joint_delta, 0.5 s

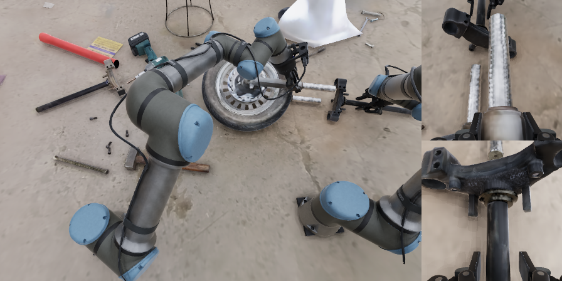R joints -125 -115 -113 -40 123 -116, 454 -677 36, 35 46 -82, 94 -23 27, 44. L joints -130 -135 -61 -56 61 58, 480 -369 165, -13 -56 -82, -97 23 1, 46. Camera -162 19 952, 47 -2 -88, -8 -100 -2

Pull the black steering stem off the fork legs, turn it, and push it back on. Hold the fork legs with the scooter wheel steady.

R480492449634547492499 L500500500500500500460
